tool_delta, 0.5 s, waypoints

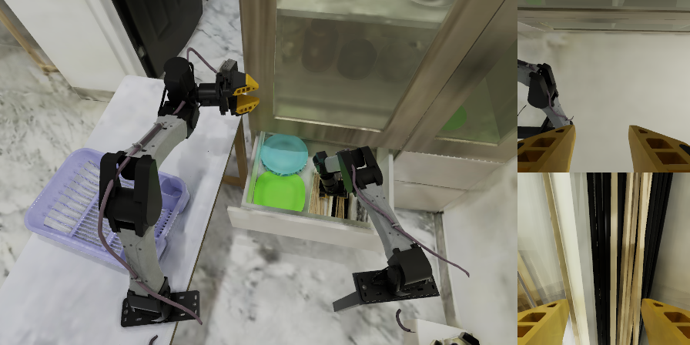R 298 1201 529, 34 94 -7, 92 -35 -19, 58. L -26 569 527, 100 0 1, 0 -100 3, 42. Camera 860, -2 88 47, 100 2 0

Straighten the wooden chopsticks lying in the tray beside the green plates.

R502500499500500500492 L500499500501499500501
